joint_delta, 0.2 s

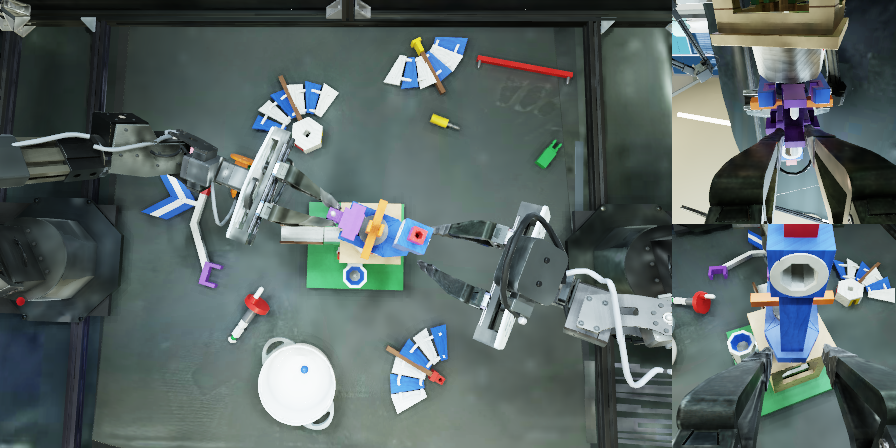R joints 13 -28 49 -68 32 83, 19 -108 212, 30 81 -50, 94 -34 1, 33. L joints 30 12 44 54 -70 153, 62 14 190, -35 -94 0, 94 -35 1, 13. Camera 2 -4 694, 9 2 -100, 1 -100 -2

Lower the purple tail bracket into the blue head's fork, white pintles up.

R500500500500500500501 L511513496517485484487
